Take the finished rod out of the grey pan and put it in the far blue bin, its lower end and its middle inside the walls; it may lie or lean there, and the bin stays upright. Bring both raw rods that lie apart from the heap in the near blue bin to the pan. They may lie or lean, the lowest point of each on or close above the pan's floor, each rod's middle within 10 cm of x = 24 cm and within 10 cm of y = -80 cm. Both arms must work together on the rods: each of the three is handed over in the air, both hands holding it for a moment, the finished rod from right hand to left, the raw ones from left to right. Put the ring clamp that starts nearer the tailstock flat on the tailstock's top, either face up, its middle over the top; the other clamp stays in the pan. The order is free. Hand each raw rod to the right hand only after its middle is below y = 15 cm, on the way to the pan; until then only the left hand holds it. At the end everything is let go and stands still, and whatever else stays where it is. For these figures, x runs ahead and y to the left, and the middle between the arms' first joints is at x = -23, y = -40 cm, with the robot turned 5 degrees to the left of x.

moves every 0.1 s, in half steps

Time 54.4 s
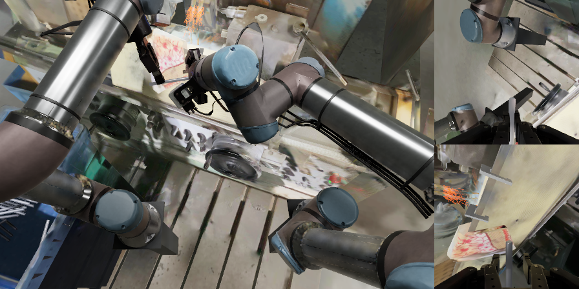C563 R477647375461574555514564425036 L460646370534579450485557581009

R496506504500500500463
R498504502
R498502502500500500472
R500502500500500500488
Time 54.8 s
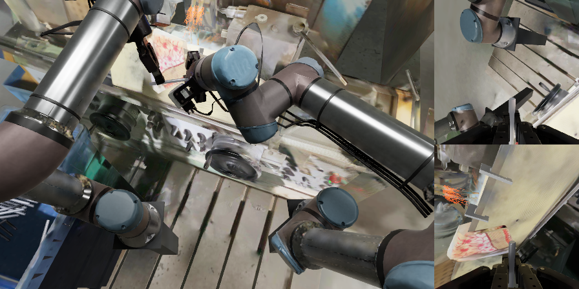C563 R477648375461574556514564425010 L460646370534579450485557581009

R500502500500500500490
R500502500500500500490
R500502500500500500490 L500500498500500500525
L498498500500500500525
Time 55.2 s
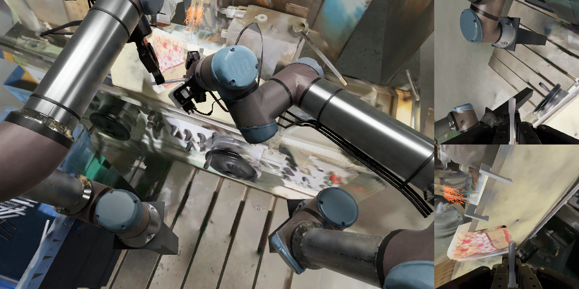C563 R477648375461573556514564425010 L460646370534579450485557581009

L498498500500500500525
L498498500500500500525
R524500505 L489478513500498500519
R549500510 L479460525500498500505
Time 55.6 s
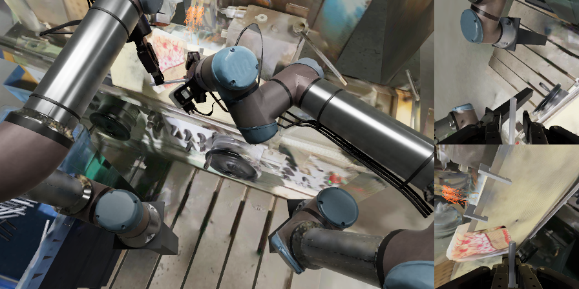C563 R478648375461574555514564425010 L459645370534579450485557580034

R593496516496504500490 L443444531500494502500
R629492520492506500490 L409436532502488504500
R667484522480516501490 L364456510504480508500
R695478521470522503490 L329480490506472510500
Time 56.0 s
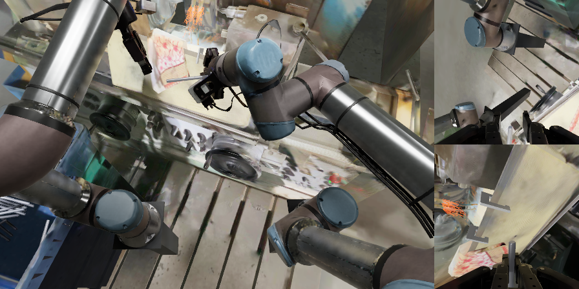C563 R489648377462575554513562423010 L452639374535580451482557580034

R713472518458530504490 L306504469506466510500
R723466515452534504490 L292518454509462512500
R725460513450536506490 L287530442507460512500
R727460513450538506490 L285534434509460512500
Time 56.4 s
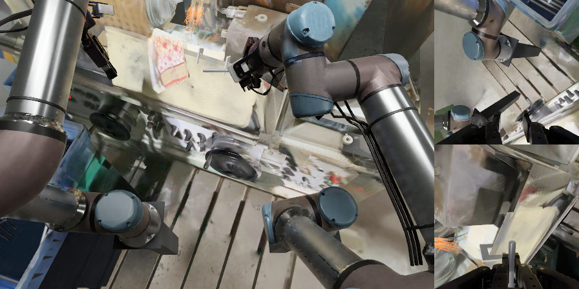C563 R519644380469585543500545411010 L426639370539583460466553578034

R727462513452536506490 L288536422509458512500
R729464517456534506490 L292538412509458514500
R729468521460530504490 L299538395509456514500
R729472525464526504490 L306538383509454514500
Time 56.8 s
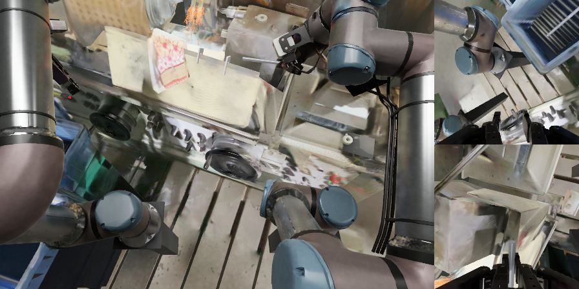C563 R546641383472591530486527405010 L400644360540587470450548572034

R730478529470522503490 L319538366509452514500
R730482533474520503490 L329536352511452514500
R730486537478516503490 L344536337511450516500
R730488541480514503490 L356534327511450516500
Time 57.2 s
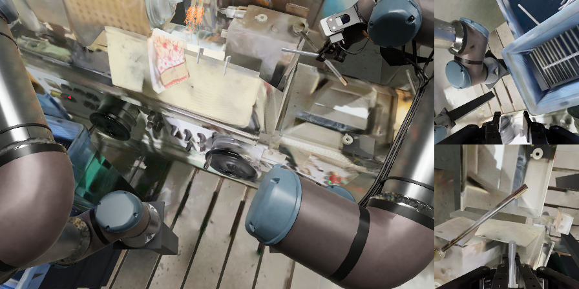C563 R574639387473594522478516404010 L379648343540590482434542562034

R732490543482512503490 L371534314511450516500
R732492543484512503490 L381532307509452516500
R732500545484512501490 L388532301509452514500
R732506545486512501490 L394532299509452514500
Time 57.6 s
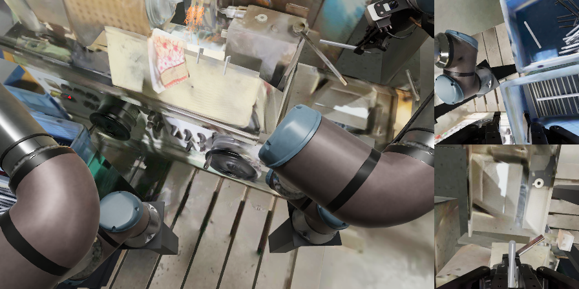C563 R601638393473595516473509404010 L364652321537593494420535549034

R724536545486510501490 L396532297509452514500
R714562546486510501490 L398532297509452514500
R682608543488508501490 L400546299511452514500
R652646541490508500490 L400560303511450514500
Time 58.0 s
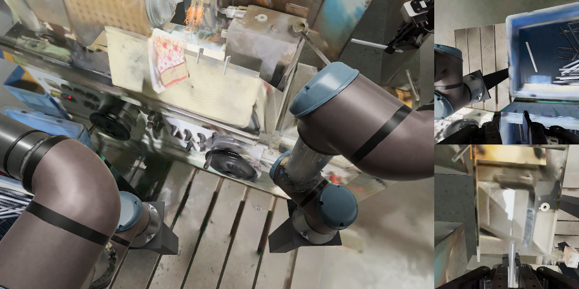C563 R626645398474596512469503405010 L351656297532595505410528533034

R602682535492506500490 L413598322511452514500
R561706527494504500490 L424630341509454514500
R525720521 L448668384507460512500
R501728518 L468694419506466510500
